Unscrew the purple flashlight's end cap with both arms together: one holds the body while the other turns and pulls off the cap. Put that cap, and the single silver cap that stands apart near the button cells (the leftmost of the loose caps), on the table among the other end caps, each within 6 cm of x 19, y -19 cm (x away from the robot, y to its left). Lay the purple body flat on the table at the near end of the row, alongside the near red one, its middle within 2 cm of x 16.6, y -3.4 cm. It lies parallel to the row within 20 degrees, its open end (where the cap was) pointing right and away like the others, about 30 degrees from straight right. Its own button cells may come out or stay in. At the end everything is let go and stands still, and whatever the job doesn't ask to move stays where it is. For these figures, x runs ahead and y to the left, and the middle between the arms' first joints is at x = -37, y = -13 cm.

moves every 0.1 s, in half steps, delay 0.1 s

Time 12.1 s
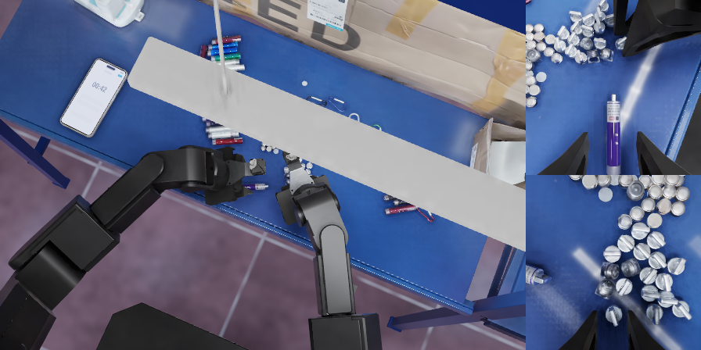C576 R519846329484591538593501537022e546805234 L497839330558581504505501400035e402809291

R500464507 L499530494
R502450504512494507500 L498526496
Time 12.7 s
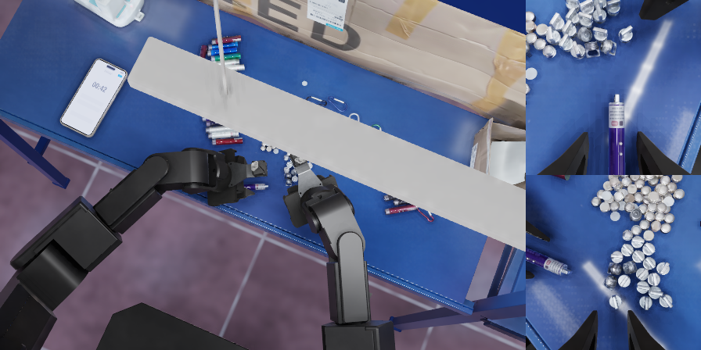C576 R520836328473585545590505544022e551803230 L498844331558582504505501400035e403809291

R494472501511494506500 L498510496
R500476500509496504500 L498508496
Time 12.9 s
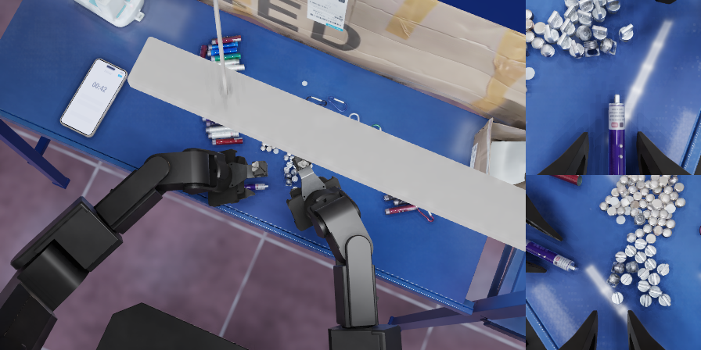C576 R520834327469582547588506548022e553803229 L498845331558582503505501400035e403809291

R501480498509494504500 L498506496
R504478498509496504500 L496506495
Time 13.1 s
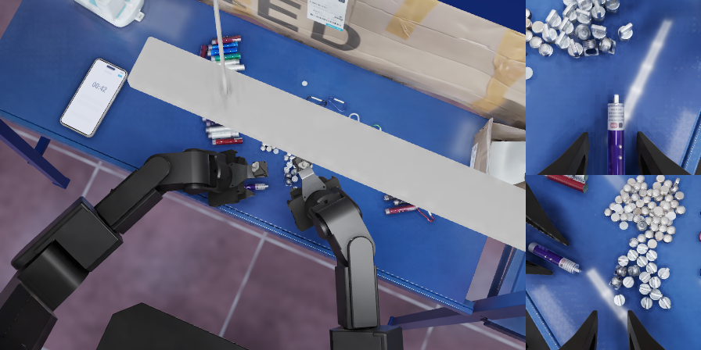C576 R520833327466581548587507550022e554803228 L498846331558582503505501400035e403809291

R502476497508496506500 L498504496
R500476497510494507500 L498504496
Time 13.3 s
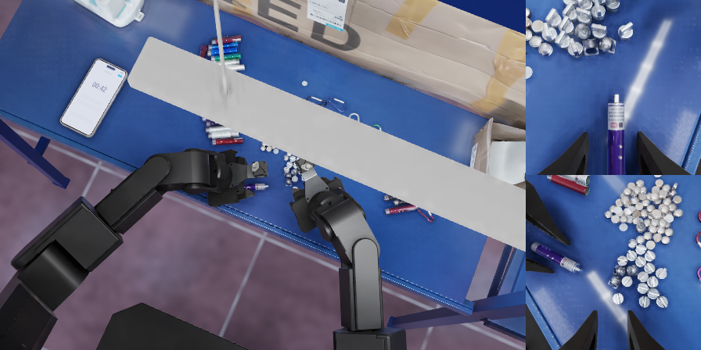C576 R520831327464579549586507551022e555802227 L498846331558582503505501400035e403809291

R501478498511496506500 L498502496
R503484500506498502500
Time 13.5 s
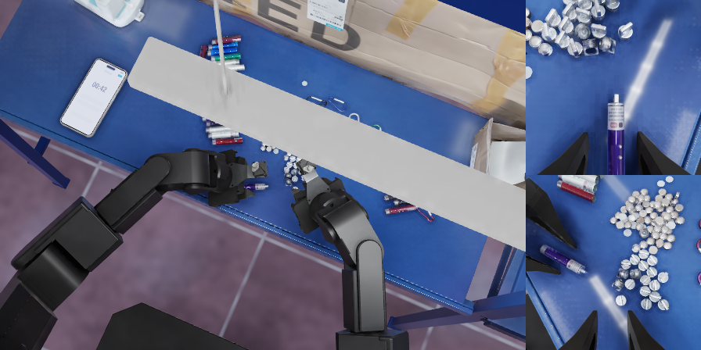C576 R520830326461577551585508553022e555802226 L498846331558582503505501400035e403809291

R500490500
R498490503
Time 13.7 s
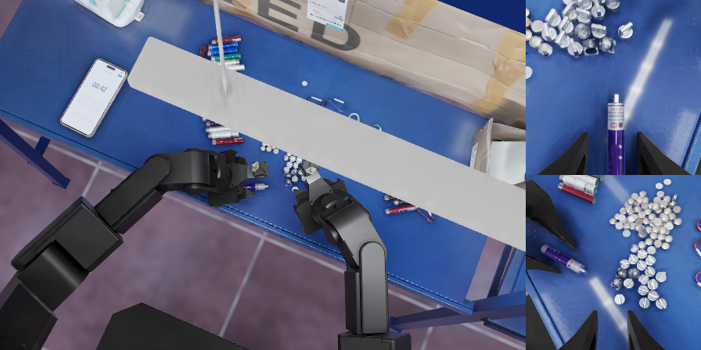C576 R520829326460576552584508553022e556802226 L498846331558582503505501400035e403809291

R498490503
R498490503
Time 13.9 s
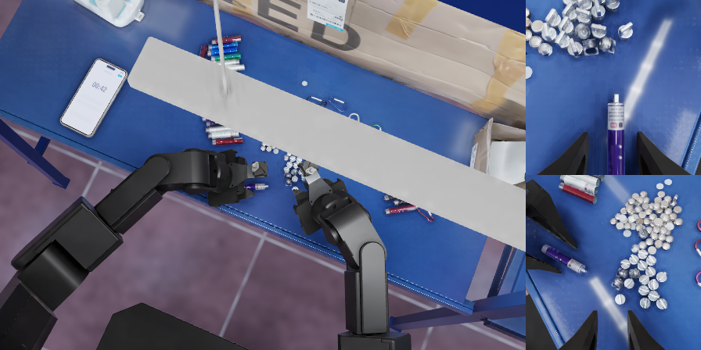C576 R520829326460576552584508553022e556802226 L498846331558582503505501400035e403809291

R498490503
R498490503
R499492502
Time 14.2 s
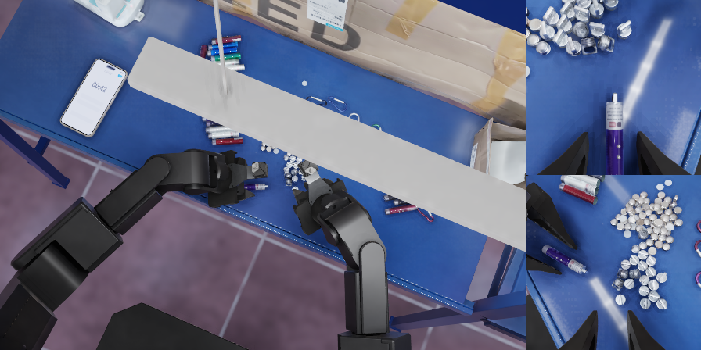C576 R520829326460576552584508554022e556802226 L498846330558582503505500400035e403809291

R500494503
R500496503
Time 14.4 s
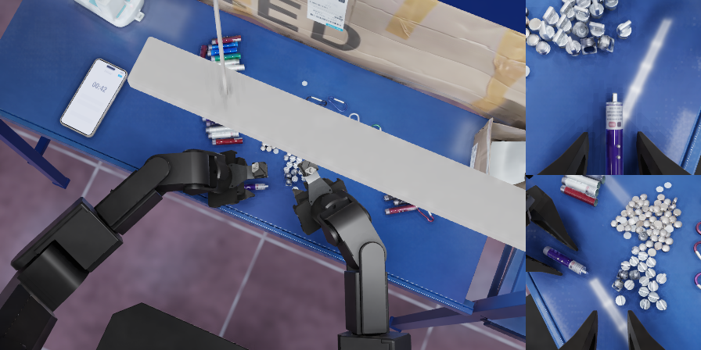C576 R520828326460575552584507554022e556802226 L498846330558582503505500400035e403809291

hold
hold
L499500502500502500465
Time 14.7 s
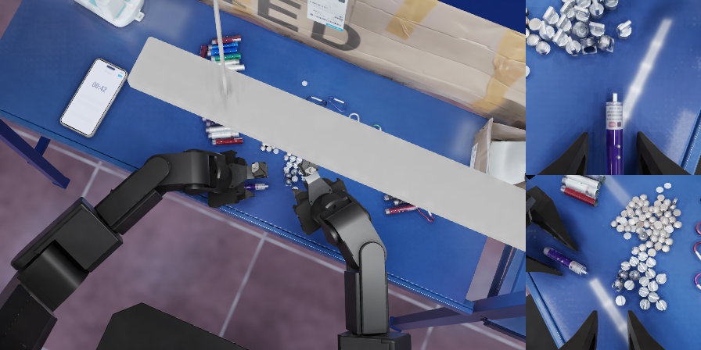C576 R520828326460575552584507554022e556802226 L498846330558582503505500400035e403809291

L499500502500502500465
L499500504500500500480
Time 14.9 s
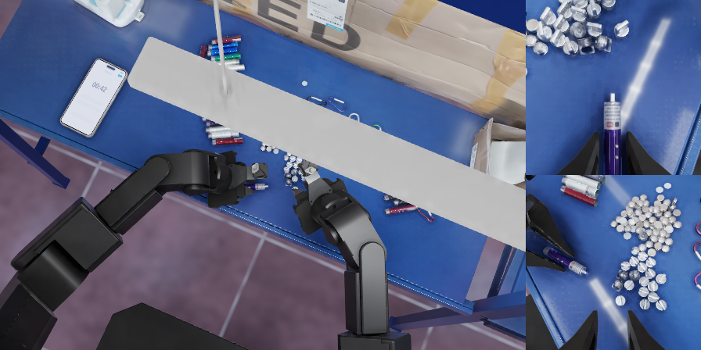C576 R520828326460575552584507554022e556802226 L498846330558582502504500400016e403809291

L499498504500500500489
L499500504500500500489
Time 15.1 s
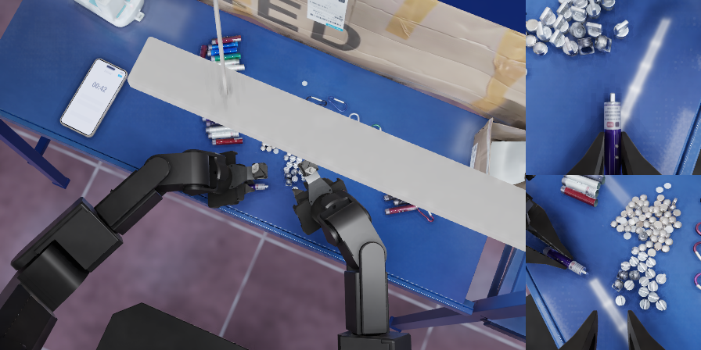C576 R520828326460575552584507554022e556802226 L498846330558582502504500400012e403809291

L498502503500500500489
R488492499510492510500 L496488502
R480482497521484518500 L496474502
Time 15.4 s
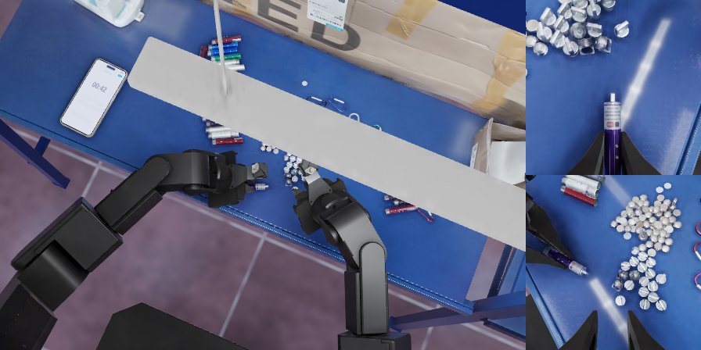C576 R519827326458573553583508556022e556802226 L498846330558582502504500400012e403809291

R489488494521484518500 L498458506501510496490
R496498489517484518500 L500444507502520491490
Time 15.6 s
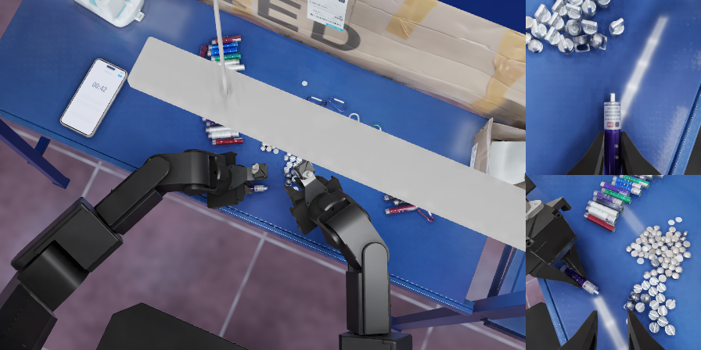C576 R515822327448564557577507563022e556802225 L498845328557582499501498400012e403809292

R496506489514484518500 L486438525503524492490
R493504490516484519500 L476442529502526491490
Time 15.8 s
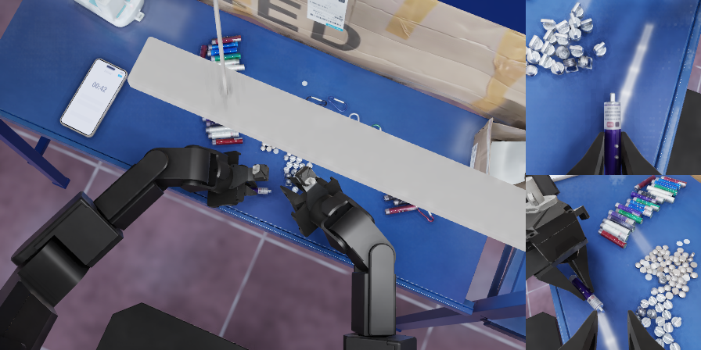C576 R513820326439555558572506569022e557802225 L499838327561579493491498400012e403806294

R495502494517486520500 L472452531502526494490
R495500496517486518500 L472458524499528494490
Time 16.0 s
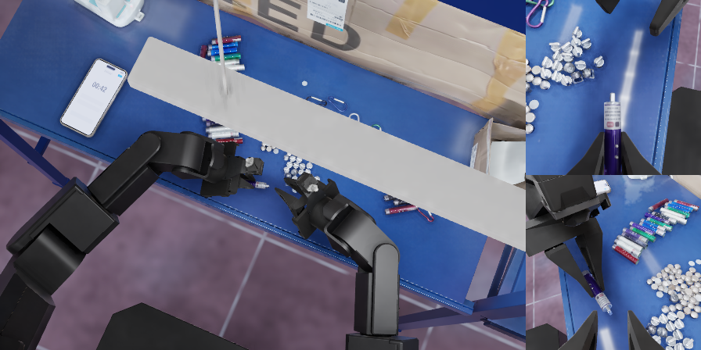C576 R510818325431544557565506575022e557801224 L497832329563576486480499402012e402802299

R494502498517486518500 L475454524499528494490
R490498500517486518500 L477454528499526494490
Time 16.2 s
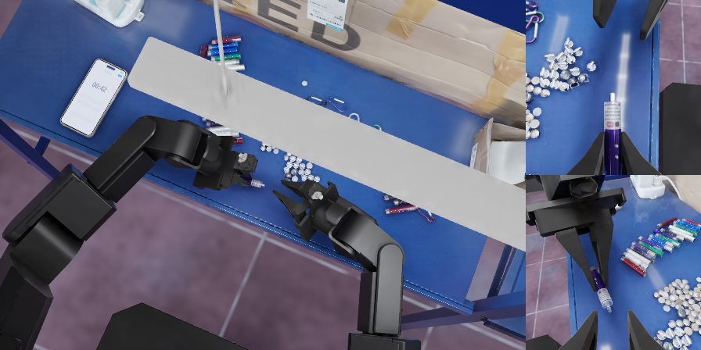C576 R509817324424534555560504580022e557802224 L496827329563574478468499405012e402798303

R495500506507492510500 L482474524500512497490
R489498514507494508500 L482482524500508500490
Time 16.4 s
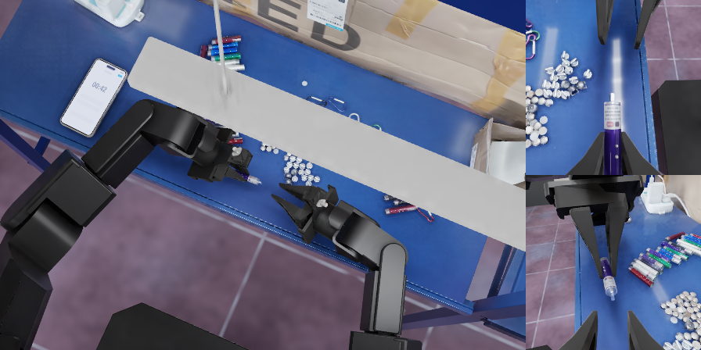C576 R508817323420527553556503583022e557802225 L495822331563572472459500409012e402793307

R486492515511492508500 L480478510500516497490
R486494515507494508500 L481476518500514497490
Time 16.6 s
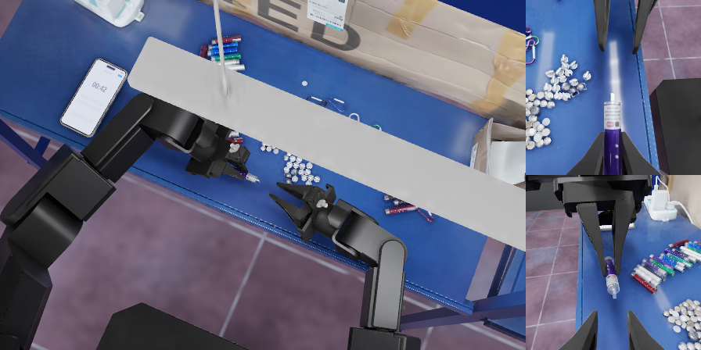C576 R507816323417522551553502585022e556802226 L494821330562571467454499411012e403791309

R493498512505496504500 L486472522500508497490e493454530
R493500512 L487490518e489466522
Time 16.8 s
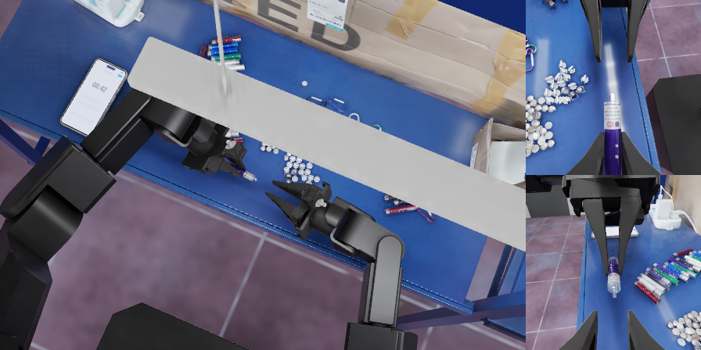C576 R505816324415518550551501586022e555802228 L493818331562570464449500414012e403787312

R491502516 L485502514
R485500516 L488502509
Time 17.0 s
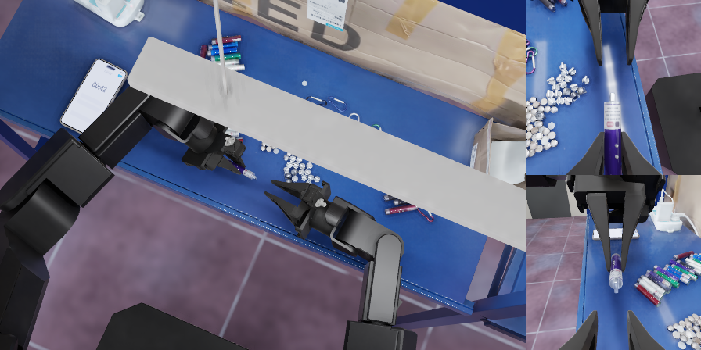C576 R505816324415518550550500586022e554802229 L493817332561570463448500415012e403784313

R485502516 L492500507
R486502515 L492500507
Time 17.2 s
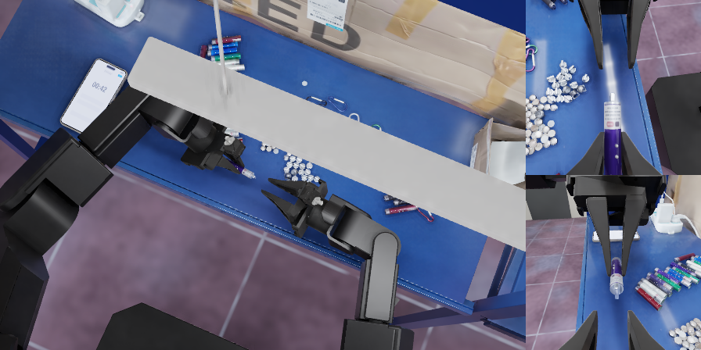C576 R503815325415517550551500586022e553802229 L492817332561570463448500414012e403784313

R489504512 L492500507e487480510
R491504508 L492500507e487482510
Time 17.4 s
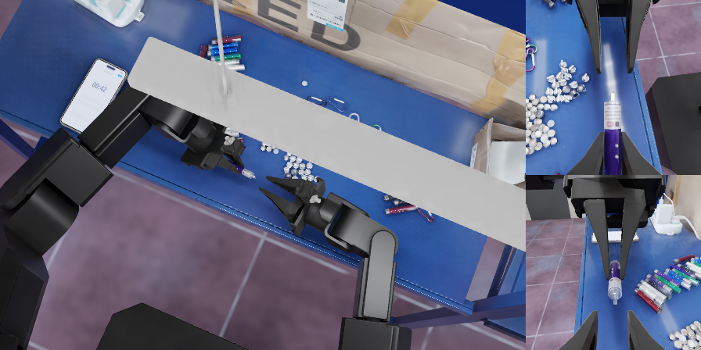C576 R503815326415517550551500586022e553802230 L493817332562569462449499414012e402784314

R495504506 L487500510506500505490
R497504508 L503494502
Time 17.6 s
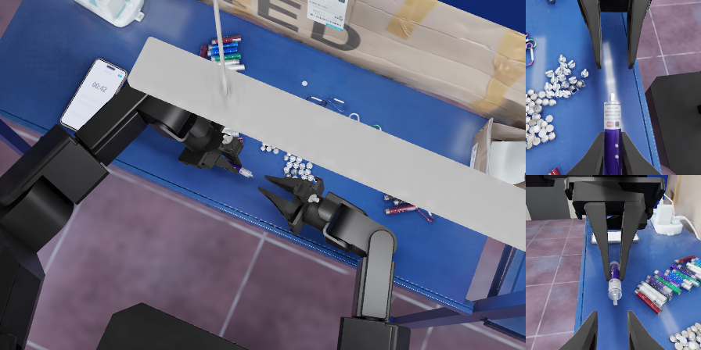C576 R502815326415517550551500586022e553803230 L491818333560571463449499414012e401782314

R497504508 L507494498
R498504506 L505496496
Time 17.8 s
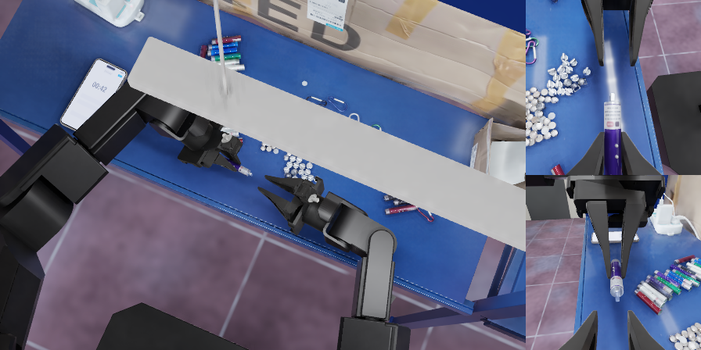C576 R502815326415517550551500586022e553803230 L491818333561571464450499414012e401782314

R496500505 L504498495
hold
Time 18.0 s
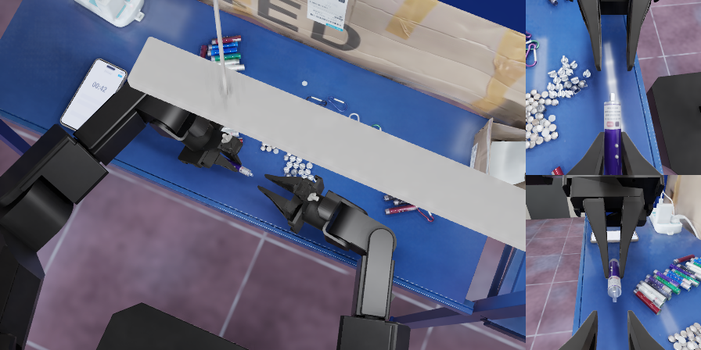C576 R502815327415518550551500586022e552802231 L491817333561570464449500414012e401782314

hold
hold
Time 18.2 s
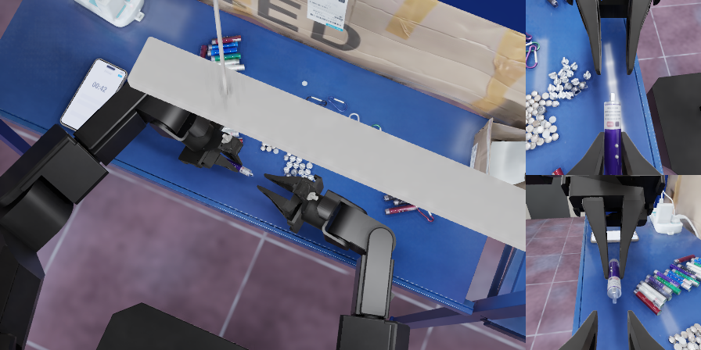C576 R502815327415518550551500586022e552802231 L491817333561570464449500414012e401782314

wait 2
R494500505
R488500509
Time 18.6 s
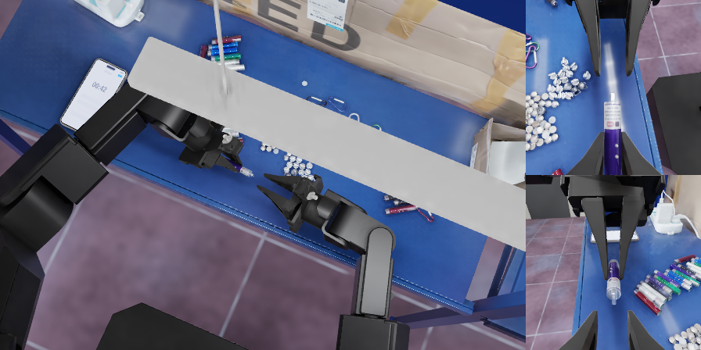C576 R502816327415518550551500586022e552802231 L492817333561570464449500414012e401782315

R486498509
R487500508
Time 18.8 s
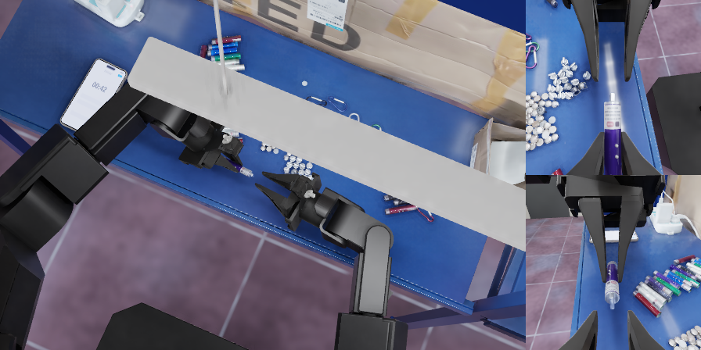C576 R500816328415518550551500586022e552802232 L492817333561570464449500414012e401782315

R490502507
R492500504
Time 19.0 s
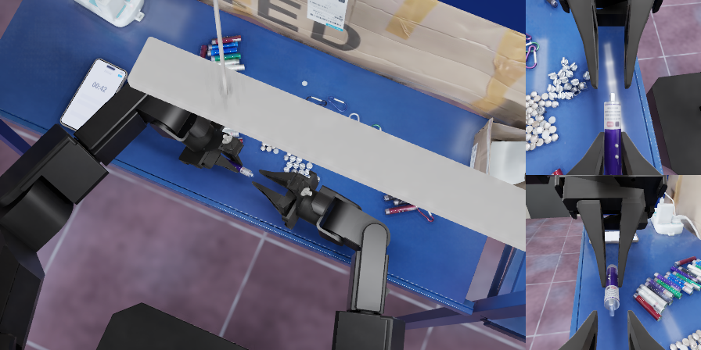C576 R499816329415518550551500586022e551802233 L492817333561570464449500414012e401782315

R492500504
R491500506
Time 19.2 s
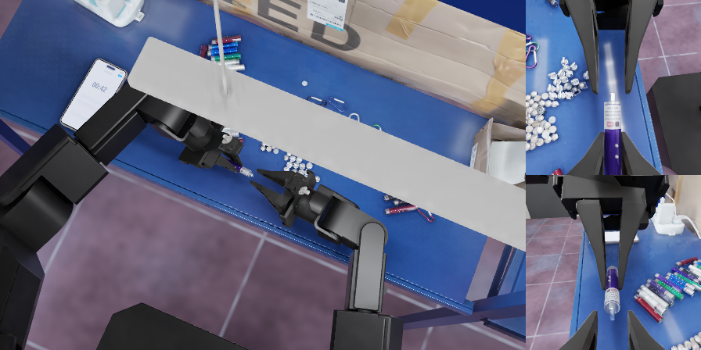C576 R498816329415518550551500586022e550802234 L492817333561570464449500414012e401782315

R492500504
R497498500
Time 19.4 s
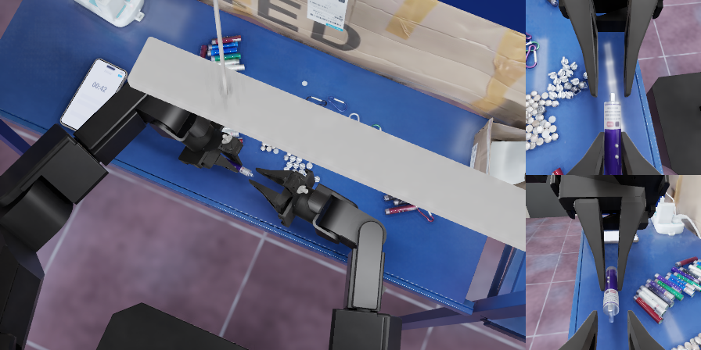C576 R498816330415518550551500586022e550803234 L491817333561570464449500414012e401782315

hold
hold
